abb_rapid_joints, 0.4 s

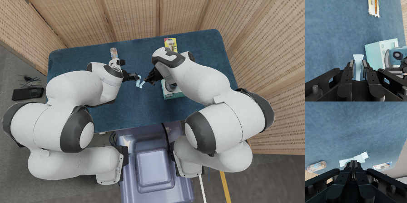R joints -16 -1 31 -145 69 137 21, 442 -29 185, 7 67 -74, -96 24 13, 1. L joints -2 4 -16 -143 -76 149 9, 469 42 156, 19 -60 -78, -13 -80 59, 17. Camera 20 -35 1074, 30 -2 -95, -8 -100 -1
T_ROB_R: MoveAbsJ [-15.8,-1.0,30.7,-144.8,69.4,137.4,20.9], vmax, fine, tool0;
T_ROB_R: g_MoveTo 1.2;
T_ROB_L: MoveAbsJ [-1.6,4.1,-15.9,-143.5,-76.4,148.9,9.0], vmax, fine, tool0;
T_ROB_L: g_MoveTo 17.0;

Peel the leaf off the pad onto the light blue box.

T_ROB_R: MoveAbsJ [-17.0,-7.3,28.6,-147.6,67.5,131.8,21.7], vmax, fine, tool0;
T_ROB_R: g_MoveTo 0.0;
T_ROB_L: MoveAbsJ [-1.4,3.9,-15.8,-143.8,-76.4,148.8,9.1], vmax, fine, tool0;
T_ROB_L: g_MoveTo 0.0;
